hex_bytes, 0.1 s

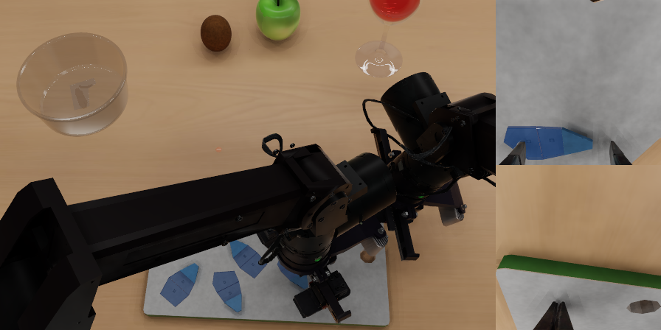R 126 698 303, -35 94 1, 9 5 -99, 0. L 37 696 219, -2 100 -1, 45 0 -89, 55. Camera 722, -3 88 48, 100 4 0

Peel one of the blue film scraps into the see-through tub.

7FF8007FC800800800FFF8018057F78008008005C6
